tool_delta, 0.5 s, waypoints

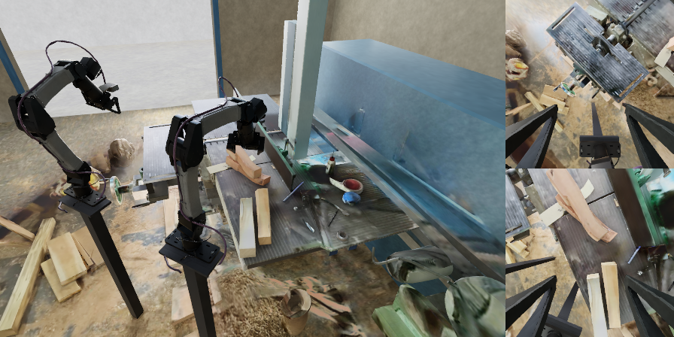R -26 597 953, 1 92 39, 100 3 -10, 90. L -642 516 1180, 22 88 42, 89 -1 -45, 90. Camera 832, 0 58 81, 100 0 0

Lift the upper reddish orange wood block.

R592506599529507434500
